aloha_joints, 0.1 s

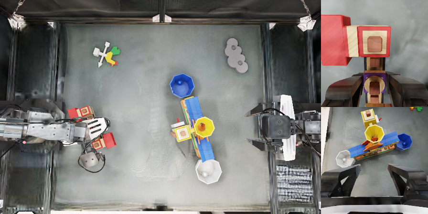R joints 2 -48 38 -1 64 2, -4 -235 274, -1 57 -82, 100 0 -1, 56. L joints -5 -14 53 1 49 62, -11 249 60, 0 -2 -100, -37 93 -2, 31. Camera -8 10 864, 10 -1 -100, 1 -100 1
[-0.086, -0.247, 0.927, 0.022, 0.863, 1.081, 0.50, 0.028, -0.843, 0.656, -0.015, 1.122, 0.037, 0.91]

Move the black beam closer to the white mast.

[-0.078, -0.120, 0.772, 0.018, 0.897, 1.183, 0.28, 0.028, -0.843, 0.656, -0.015, 1.122, 0.037, 0.91]
